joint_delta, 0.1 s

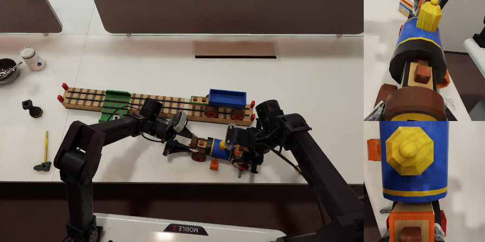R joints 17 91 74 -63 -14 -64, 292 -174 114, 5 28 -96, 99 -16 1, 31. L joints -22 117 69 -12 72 46, 320 -1 74, -22 -94 -25, -95 15 28, 51. Camera 15 5 878, 43 4 -90, 8 -100 0

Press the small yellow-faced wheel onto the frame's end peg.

R504499500497504499469 L498494489521499483512
